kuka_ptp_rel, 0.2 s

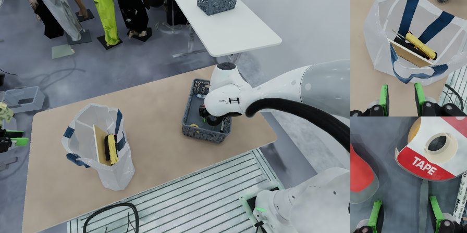R joints 16 5 -3 -135 6 133 45, 463 -298 13, -10 4 -99, -59 -81 3, 54. L joints -47 -39 47 -125 -7 111 53, 467 381 339, 17 -57 -81, -85 -51 17, 33. Camera 133 20 774, 48 -17 -86, -35 -94 -1

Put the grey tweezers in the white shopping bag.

R: PTP_REL {A1 -0.01, A2 -0.18, A3 -0.05, A4 0.04, A5 0.11, A6 -0.17, A7 0.19}
R: GRIP(40.5)
L: GRIP(32.9)
